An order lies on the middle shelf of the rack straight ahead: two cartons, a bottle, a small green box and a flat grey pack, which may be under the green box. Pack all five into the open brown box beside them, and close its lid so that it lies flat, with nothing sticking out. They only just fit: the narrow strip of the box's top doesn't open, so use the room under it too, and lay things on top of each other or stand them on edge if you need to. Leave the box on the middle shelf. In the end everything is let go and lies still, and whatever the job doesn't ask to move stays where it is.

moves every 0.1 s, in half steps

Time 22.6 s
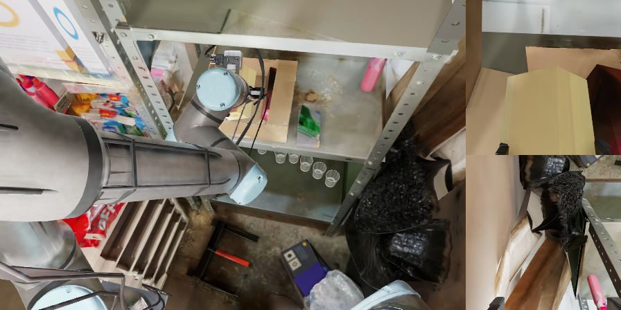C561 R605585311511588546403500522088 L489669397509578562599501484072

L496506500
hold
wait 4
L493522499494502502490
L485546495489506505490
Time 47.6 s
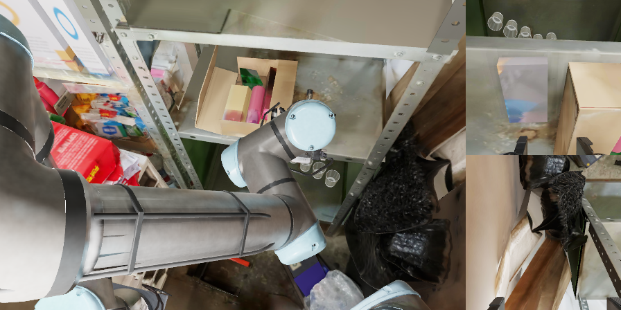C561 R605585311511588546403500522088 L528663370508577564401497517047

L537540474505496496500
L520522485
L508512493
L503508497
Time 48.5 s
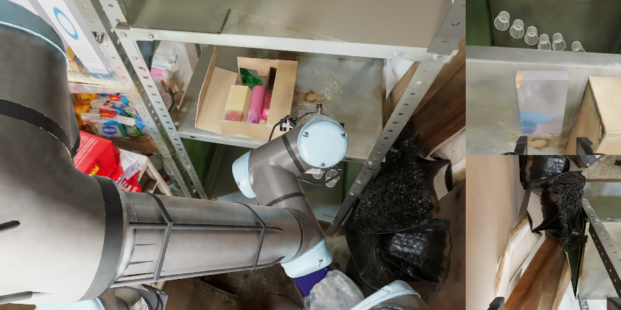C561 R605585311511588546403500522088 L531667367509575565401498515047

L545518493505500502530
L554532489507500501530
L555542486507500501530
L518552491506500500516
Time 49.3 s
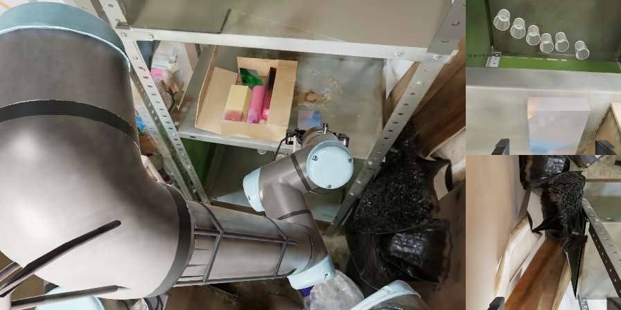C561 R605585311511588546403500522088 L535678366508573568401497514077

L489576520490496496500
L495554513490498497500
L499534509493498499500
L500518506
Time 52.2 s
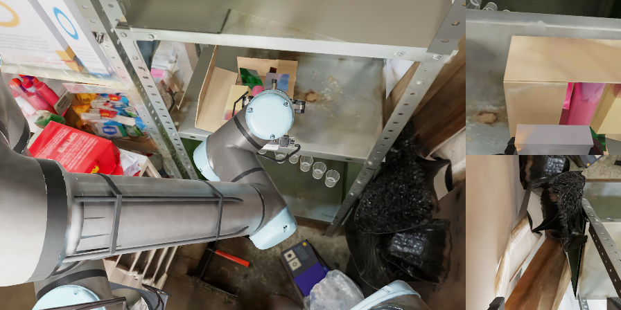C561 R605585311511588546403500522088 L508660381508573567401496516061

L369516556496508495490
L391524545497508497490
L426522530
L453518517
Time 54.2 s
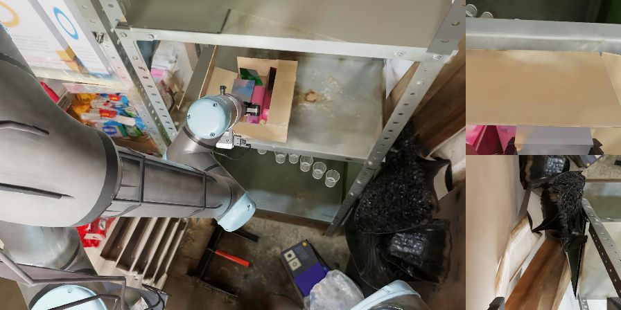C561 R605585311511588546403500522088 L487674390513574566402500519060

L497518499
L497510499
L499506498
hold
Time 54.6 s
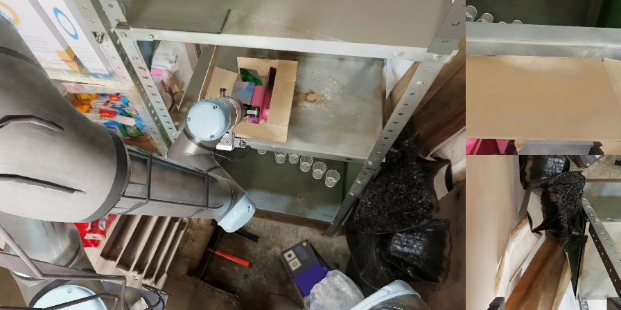C561 R605585311511588546403500522088 L487676390513574566402500519060

hold
hold
hold
L500500500500502500516
L500500500500502500516
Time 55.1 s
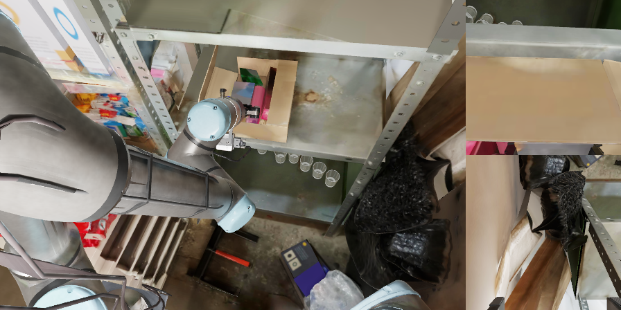C561 R605585311511588546403500522088 L487676390513574566402500519060

L500498500500502500516
L498498501500500500516
L500470500507496501513
L504440498512494504500
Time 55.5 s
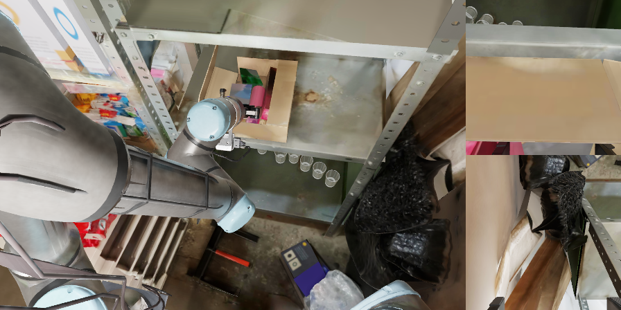C561 R605585311511588546403500522088 L487675390513574566402500519076

L514394492523490504500
L524356484530488505500
L511338485534490503500
L495328487533492502500
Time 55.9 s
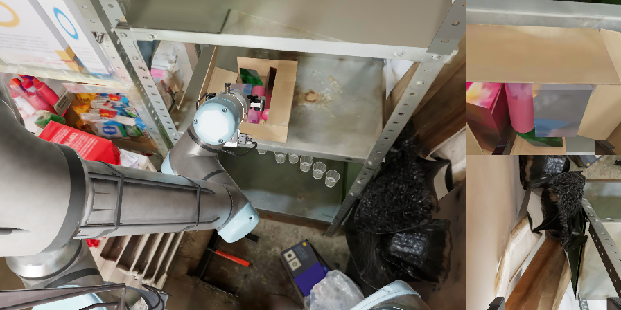C561 R605585311511588546403500522088 L489661389509566574401496515076

L464342495532496498500
L438358502528498495500
L419390507525500492500
L408416512522502491500
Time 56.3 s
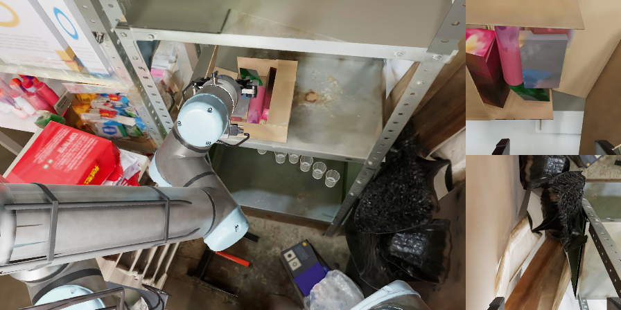C561 R605585311511588546403500522088 L483644389509557582401496513076

L414462511518502491500
L427502511514502492500
L453536506510502492500
L476562504505502496500
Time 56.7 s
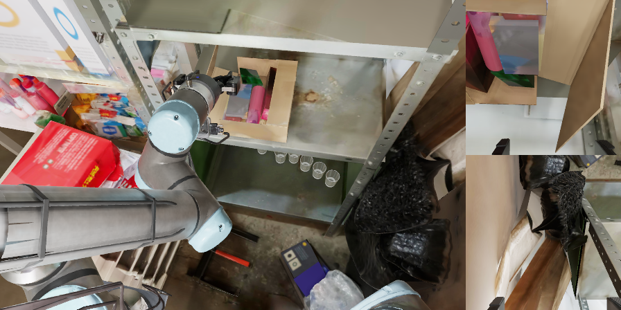C561 R605585311511588546403500522088 L475642390512551585401499514076

L489554500
L496540500
L498522501
L498512501
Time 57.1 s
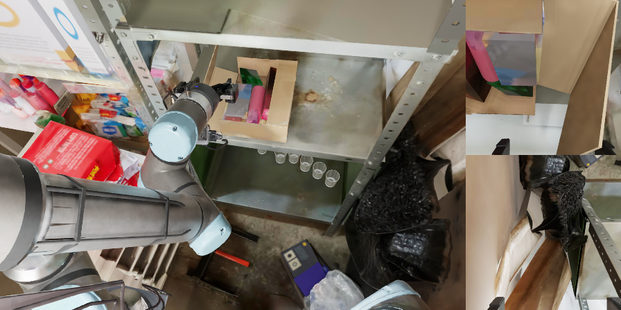C561 R605585311511588546403500522088 L474647390513550586401500515076

L498506501
L500502500
hold
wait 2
L526498494
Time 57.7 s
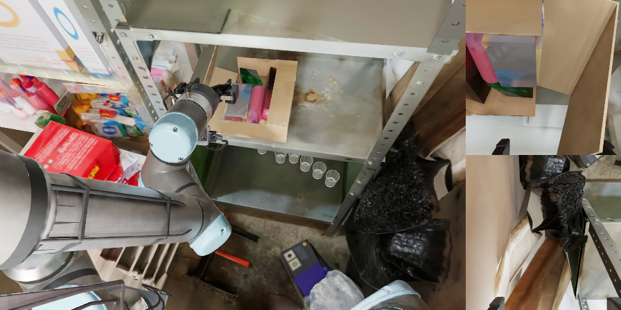C561 R605585311511588546403500522088 L474648390513550586401500515076

L554494489
L587492481
L614490477
L635500471
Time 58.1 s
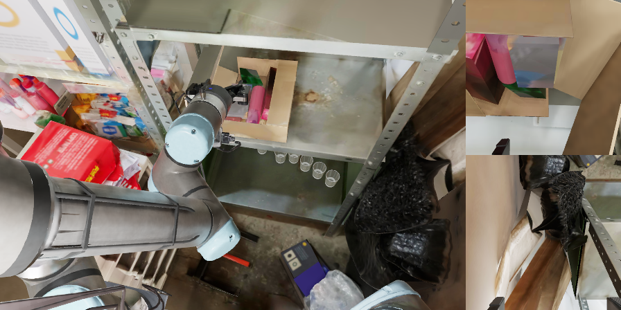C561 R605585311511588546403500522088 L483648388512550585401499515076

L647510468
L651532466
L651548466
L635564471
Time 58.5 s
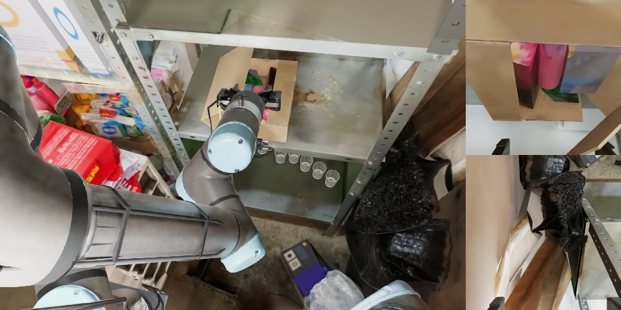C561 R605585311511588546403500522088 L500651384513550585401500515076

L621574474
L598574480
L579572483
L559562487
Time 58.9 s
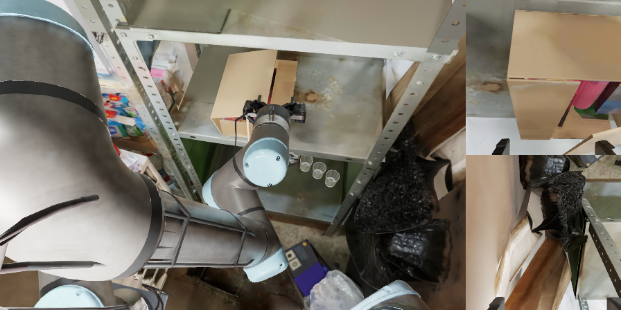C561 R605585311511588546403500522088 L513660381512550585401499515076

L544552491
L528536495
L518522497
L510510498
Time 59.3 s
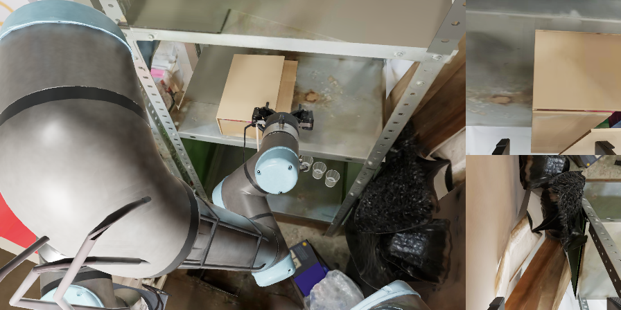C561 R605585311511588546403500522088 L517665380512550585401499515076

L506504500
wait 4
L501500502
L501502502
L500506500
L498506501
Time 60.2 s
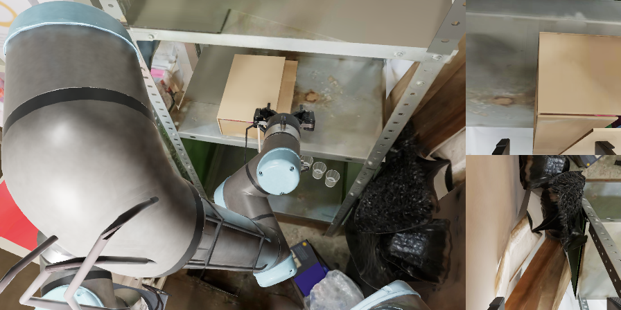C561 R605585311511588546403500522088 L518665380513550586401500515076

L498506501
L498508501
L498508501
L498508501
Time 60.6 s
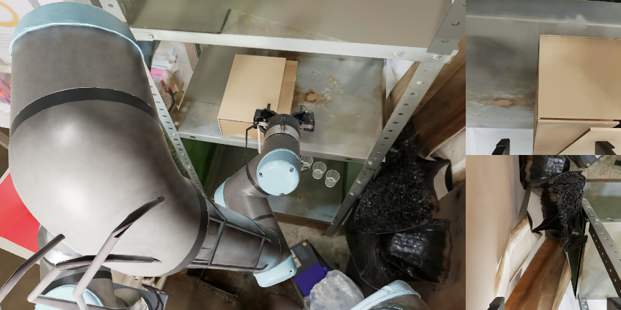C561 R605585311511588546403500522088 L518666380513550586401500515076

L498508501
L500500500
hold
L499498498
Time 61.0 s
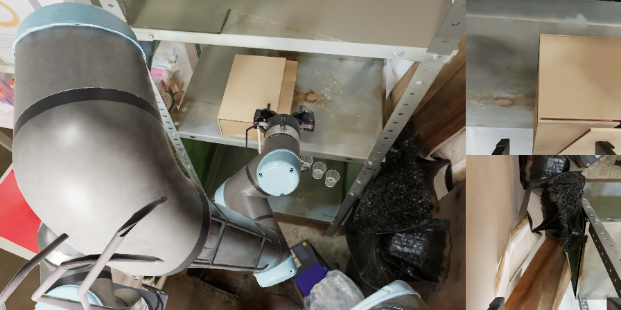C561 R605585311511588546403500522088 L518666380513550586401500515077

L499496498
L499494498
L499494498
L499496498
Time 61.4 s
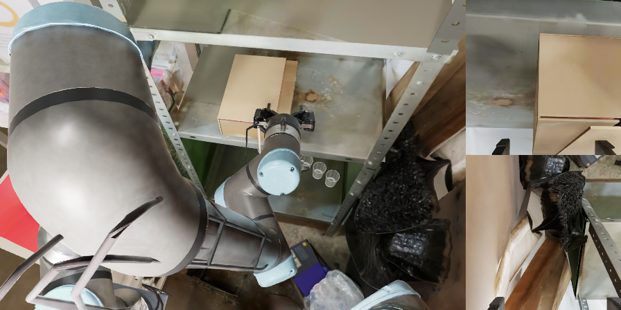C561 R605585311511588546403500522088 L518666380512550586401500515076

L498474496
L497450493
L491430467501500497500
L485416441
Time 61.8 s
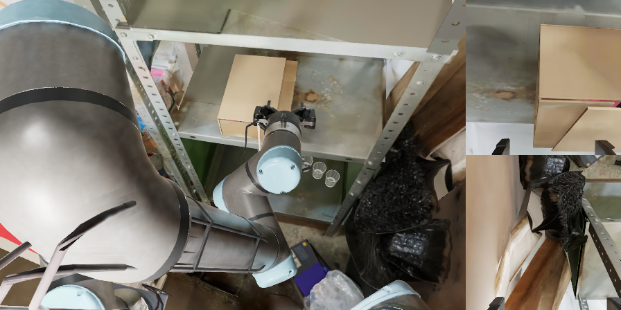C561 R605585311511588546403500522088 L518661379513550586401500515076

L480420415
L475428396
L475442398
L476456404
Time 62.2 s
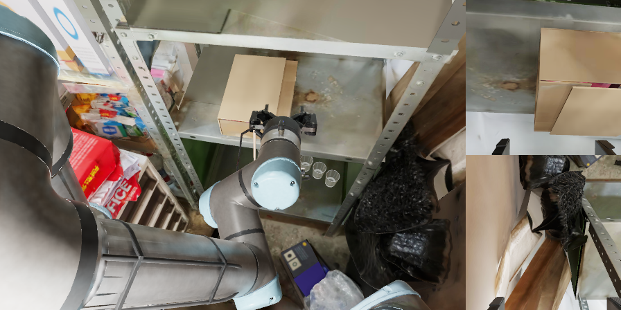C561 R605585311511588546403500522088 L516652368513550586401501515076

L480472430
L486482456
L490492476
L495496487
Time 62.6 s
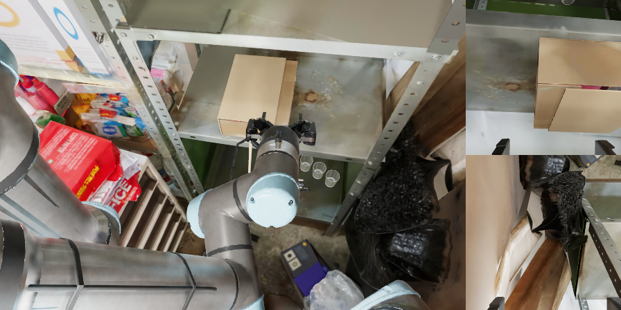C561 R605585311511588546403500522088 L514649361513550586401501515076

L496498495
L497498497
hold
hold
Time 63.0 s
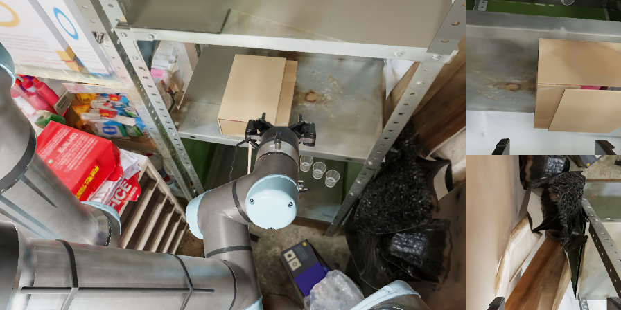C561 R605585311511588546403500522088 L514649361513550586401501515076

hold
hold
hold
hold
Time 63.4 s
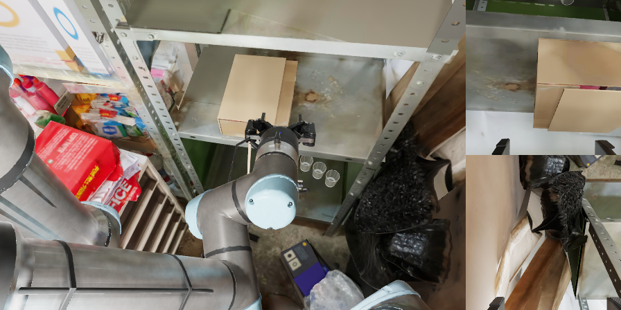C561 R605585311511588546403500522088 L513649361513550586401501515076

hold
hold
hold
hold
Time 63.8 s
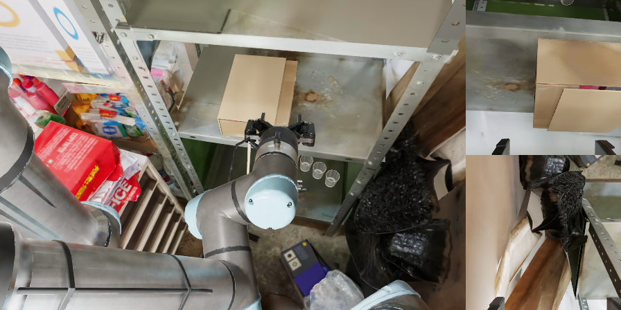C561 R605585311511588546403500522088 L513649361513550586401501515076

hold
hold
hold
hold
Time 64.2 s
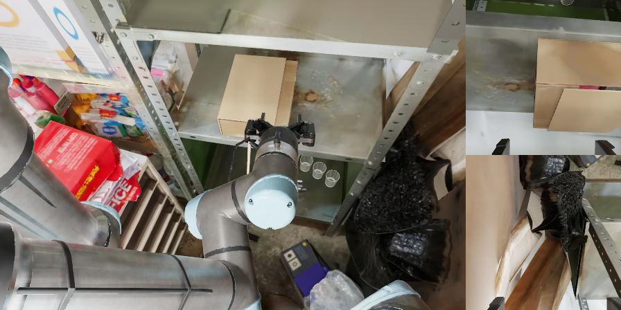C561 R605585311511588546403500522088 L513649361513550586401501515076

done
